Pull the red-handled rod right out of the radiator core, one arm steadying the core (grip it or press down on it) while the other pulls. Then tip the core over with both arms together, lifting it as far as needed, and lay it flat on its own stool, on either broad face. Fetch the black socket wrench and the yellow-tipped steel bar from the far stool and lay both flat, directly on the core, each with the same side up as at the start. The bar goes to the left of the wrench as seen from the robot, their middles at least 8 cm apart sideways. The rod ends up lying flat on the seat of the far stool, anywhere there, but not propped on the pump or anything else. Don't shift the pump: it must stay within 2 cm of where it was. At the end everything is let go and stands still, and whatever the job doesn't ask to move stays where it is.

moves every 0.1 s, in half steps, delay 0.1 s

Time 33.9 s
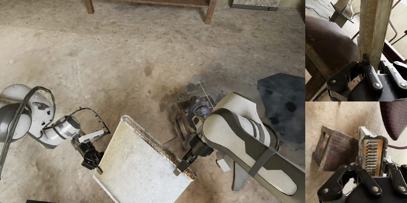C554 R524673292446574459449433446049e595578215 L438723305563515424452430447023e387602313

R508616497449534550490 L468518538456538539490
R501616492453534549490 L470518541460536539490
R497618490455532549490 L471518543462534540490
R493620487459530551490 L473520545464534540490
R488622485461530550490 L475520547466532540490
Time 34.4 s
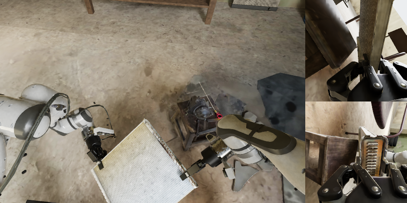C554 R530695290424550458461413469049e597576237 L436726311546510412465411471023e393612320

R482622484463528550490 L477522549468532540490
R476624482465528550490 L477524549470530541490
R472618481467526550490 L479524547474528539490
R468614483471524547490 L479524547476526537490
R464600488475520543490 L480524542477524533490
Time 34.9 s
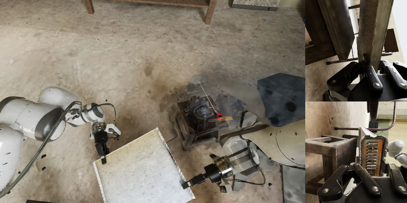C554 R533720284408521467482402488049e604590277 L438730317528506404487401490023e399626325

R463588492476518541490 L478524539479520528490
R463574496480514534490 L477524533482516524490
R464560498481512530490 L477526527486514518490
R466544502484510524490 L476524521487510513490
R468532503486508520490 L476524517489508509490
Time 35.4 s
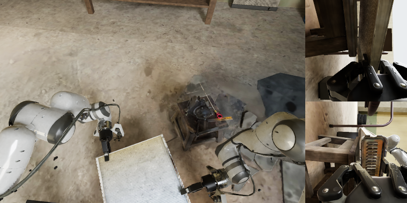C554 R531737282404507472495400495049e610611300 L438735321520503402500400497023e402636327

R472518505486506518490 L477520513490508505490
R474512505489504513490 L477520511492506503490
R474508505489504513490 L479520510494506501490
R474506503491502511490 L479520510496504498490
R476502501491502511490 L481516510
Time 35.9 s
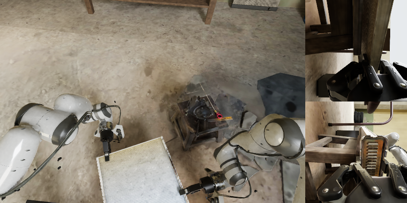C554 R531740282404503474497400497050e611619305 L438738322519500402503400500023e402640328

R476500501493502511490 L481514510
R476498499493502509531 L481512510500504498531
R476496499493502509531 L483512510500504498531
R476496499493502509531 L483512510500504498531
R480496498491502509523 L481510510498504498522
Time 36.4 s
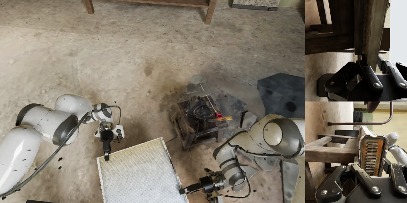C554 R530740283403502474499400497062e611621305 L438738322518500402502400500037e402642328

R486502498492502505514 L481510508500502498512
R494506497494502501500 L485514506
R496506498 L490512501
L496508498
L500504498
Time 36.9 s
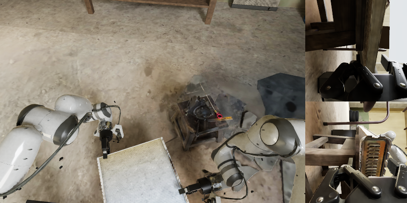C554 R527741282403498475503400500080e611624307 L435739323517499401502400501054e402644329

hold
R502498502
R504498502
R504498502
R504498502
R504496502
R502496500
R502496500
R502496498
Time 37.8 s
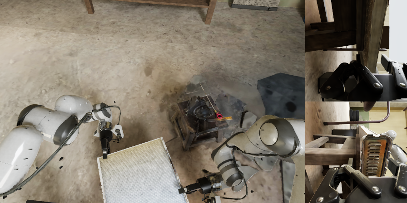C554 R527741283403498475502400500080e611624307 L435739323517499401501400501054e401644329

R502498498
R502498496
R502498496
R502498496
R502498496
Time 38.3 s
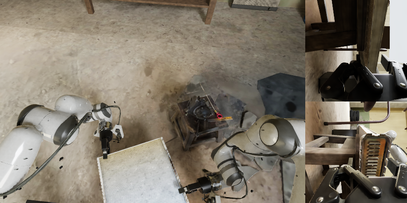C554 R527741283403498475502400500080e610623307 L435740323517499401501400501054e401644329

hold
hold
hold
hold
hold
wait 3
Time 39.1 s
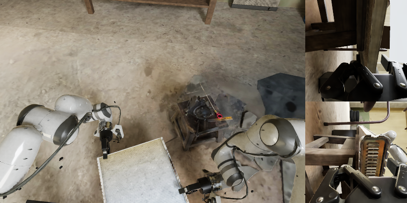C554 R527740282403498475501400501080e610623306 L435739323517500401501400501054e401644329

hold
hold
R523502506 L496500523
R546502513 L493500543
R575498526504496500500 L482494572
R595494540506494497500 L470490596
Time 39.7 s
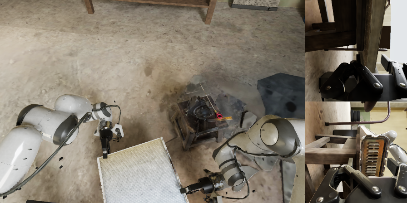C554 R532741283403500474500400500080e612621305 L435739326517502401501400499054e400644330

R605484575519484490500 L448472580
R608476603530474481500 L433460554492500503500
R606468627541464473495 L439462527492500503500
R604462642549456467495 L451462511492500501500
R604462646554452460493 L470470503494502499500
